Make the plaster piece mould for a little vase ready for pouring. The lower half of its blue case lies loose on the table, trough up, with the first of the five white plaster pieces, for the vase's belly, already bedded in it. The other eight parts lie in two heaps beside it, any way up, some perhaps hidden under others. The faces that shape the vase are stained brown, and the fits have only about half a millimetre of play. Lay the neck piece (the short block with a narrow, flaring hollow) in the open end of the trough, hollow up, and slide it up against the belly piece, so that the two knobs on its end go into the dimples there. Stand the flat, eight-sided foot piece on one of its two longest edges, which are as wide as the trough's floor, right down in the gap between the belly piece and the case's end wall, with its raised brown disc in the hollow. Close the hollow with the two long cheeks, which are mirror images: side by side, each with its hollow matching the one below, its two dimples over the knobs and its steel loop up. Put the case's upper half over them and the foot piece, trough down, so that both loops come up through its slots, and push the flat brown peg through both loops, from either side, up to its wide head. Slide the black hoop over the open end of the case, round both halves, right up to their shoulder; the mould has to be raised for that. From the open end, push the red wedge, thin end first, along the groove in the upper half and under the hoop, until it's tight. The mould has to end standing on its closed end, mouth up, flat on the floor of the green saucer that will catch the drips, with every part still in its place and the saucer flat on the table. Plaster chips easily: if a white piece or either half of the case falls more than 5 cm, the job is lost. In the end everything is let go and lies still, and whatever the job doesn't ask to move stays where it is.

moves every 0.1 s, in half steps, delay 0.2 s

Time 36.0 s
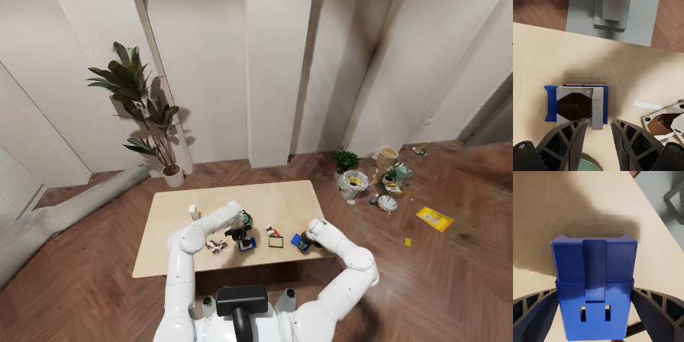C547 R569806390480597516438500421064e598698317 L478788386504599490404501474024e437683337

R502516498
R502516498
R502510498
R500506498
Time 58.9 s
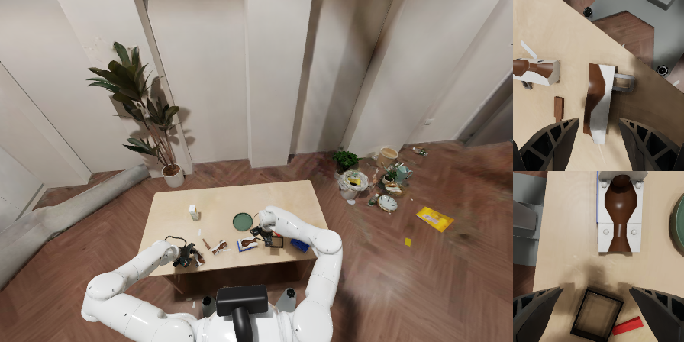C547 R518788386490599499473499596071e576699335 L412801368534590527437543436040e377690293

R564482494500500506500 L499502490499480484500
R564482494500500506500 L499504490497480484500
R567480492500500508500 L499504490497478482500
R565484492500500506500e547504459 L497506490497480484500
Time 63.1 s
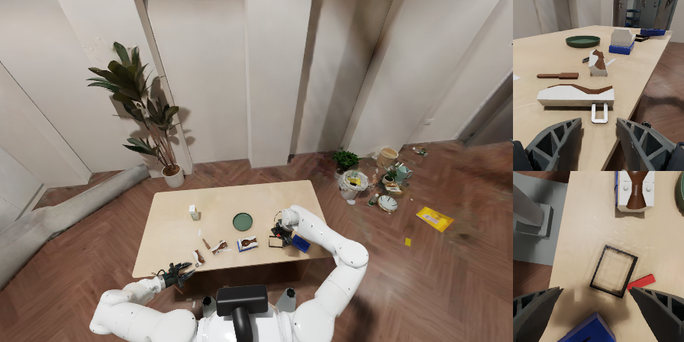C547 R537783384482598498471497596071e592698323 L413808357574538555559501419035e377712288

L513504513
L511506511
L510504507
L508504506
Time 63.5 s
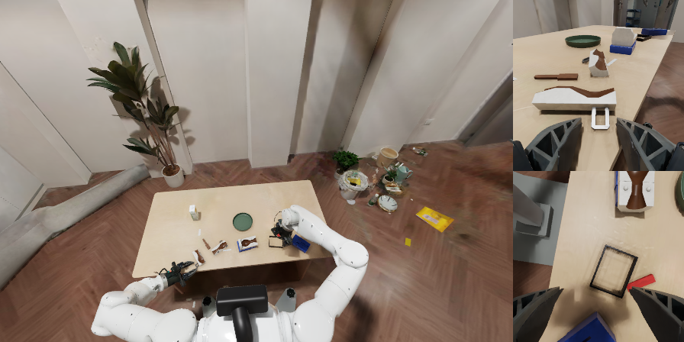C547 R537783384482598498471497596071e592698323 L415809359574538555559501419035e377713288

L510506509
L512506509e500510494
L508502504e499508490
hold
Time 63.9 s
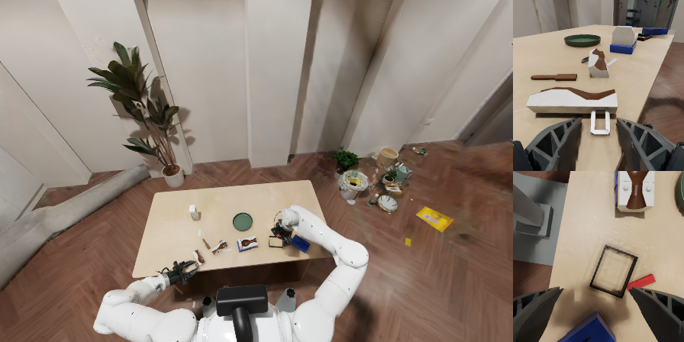C547 R537783384482598498471497596071e592698323 L417810360574538555559501419035e377714289

hold
hold
L502500500500500500466
L502500500500500500466
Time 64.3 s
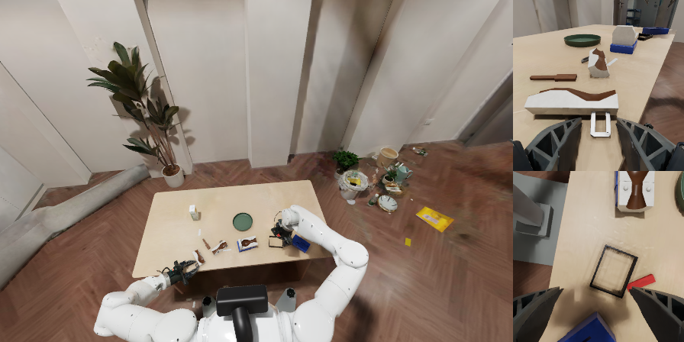C547 R537783384482598498471497596071e592698323 L416810360574538555559501419035e377715288

L500500500500500500480
L500500500500500500482
L500500500500500500482
L500500500500500500482
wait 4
L508482504506500508490
L517466509511502515490
L529462516517504521490
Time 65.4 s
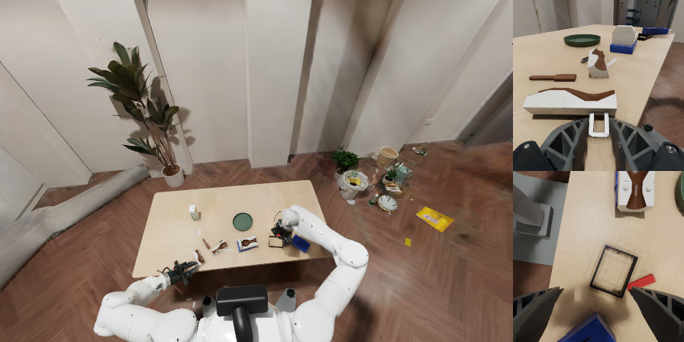C547 R537783384482598498471497596071e592698323 L417810360573540555559504419020e377714286

L537470520518506527490
L541472520520508529490
L541472520520508529490
L541472522520508529490
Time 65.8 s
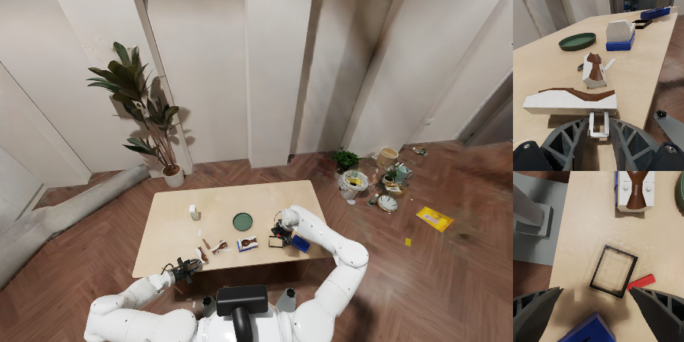C547 R537783384482598498471497596071e592698323 L423805362567548557553524419020e374708282

L543470523518508529490
L543470523518510529490
L543470521518510529490
L541474520518510529490
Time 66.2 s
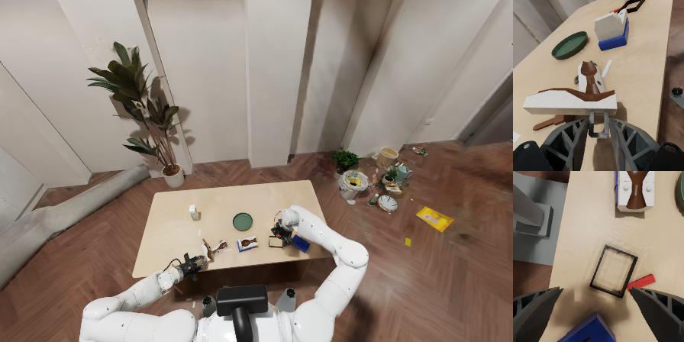C547 R537783384482598498471497596071e592698323 L430801366558555560539545420020e373705280

L543474521518512531490
L543474521516512531490
L545472521514512529490e502506508
L543472521514512531490e503508512
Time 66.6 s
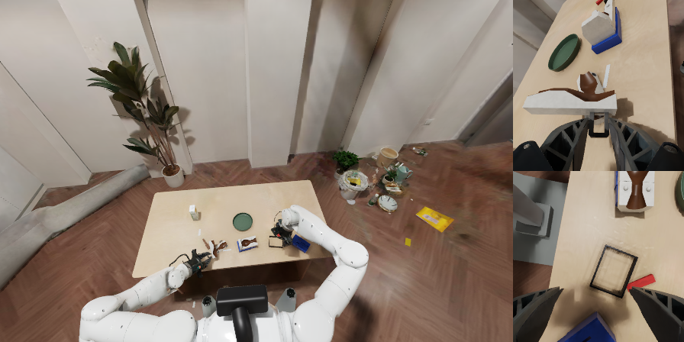C547 R537783384482598498471497596071e592698323 L437798369549561562520562424020e373704281

L543476517514512531490
L545478515512514531490
L545476519512514531490
L545474521512514531490
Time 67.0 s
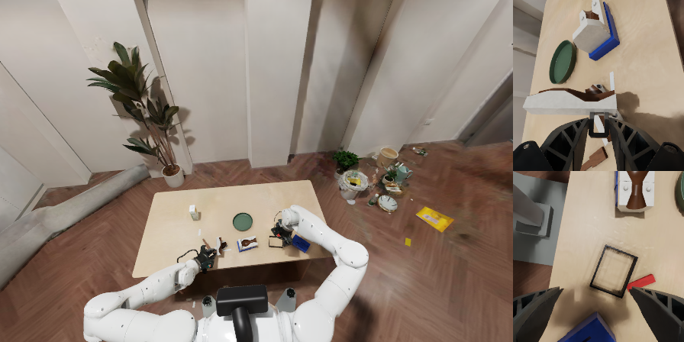C547 R537783384482598498471497596071e592698323 L444794373539566565498571429020e375705285

L543476519510516533490
L541476516510516533490
L543476519510516533490
L543478519508516533490
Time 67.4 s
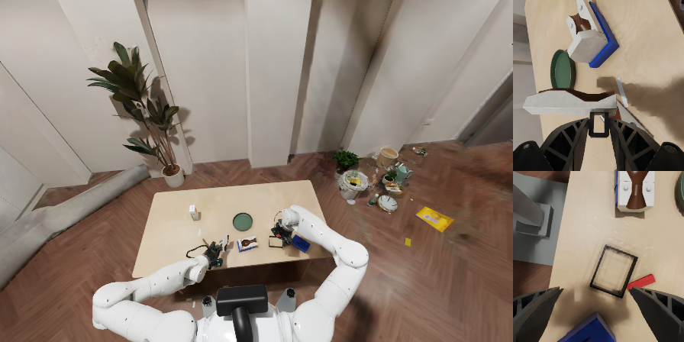C547 R537783384482598498471497596071e592698323 L451790377529569566474572436020e378705294

L543476519508516533490
L541476518508514533490e537492560
L541478518508516535490e541490560
L541478518506516532490
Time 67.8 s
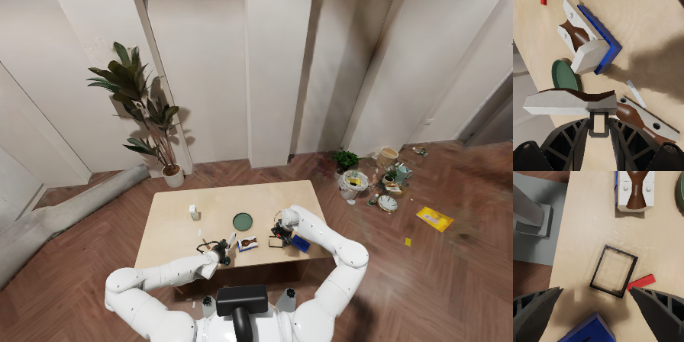C547 R537783384482598498471497596071e592698323 L459787380518572567450566443020e384703306

L539476522506516532490
L537476522506516534490
L537476522506516536490
L537476522504514536490
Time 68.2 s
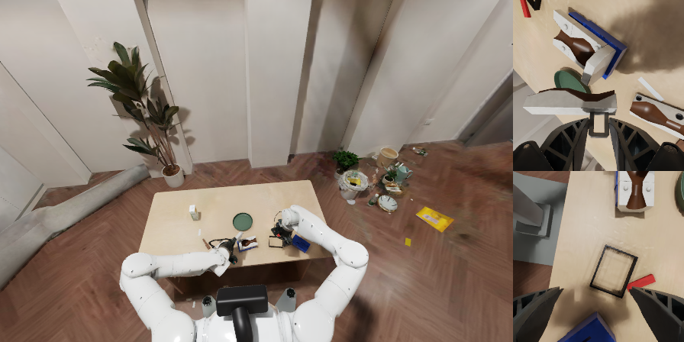C547 R537783384482598498471497596071e592698323 L467783383508573568430552452020e395699319

L537478524504514534490
L537482526504516534490e572480540
L535490524502516536490e572486536
L535498520500514532490
